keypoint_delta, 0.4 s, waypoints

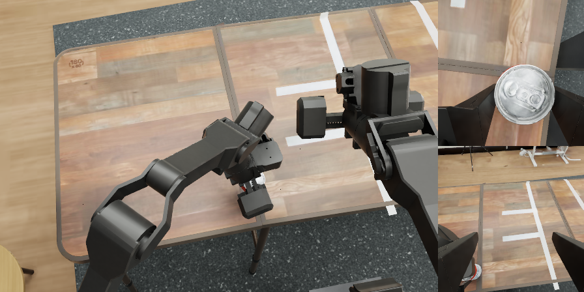R 211 635 410, -3 64 76, 100 -2 6, 86. L 68 903 376, 28 96 8, 30 -1 -95, 50. Camera 989, 0 89 46, 100 0 0

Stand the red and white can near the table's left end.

R423559483460497473462498519 L411498490496499571459499500
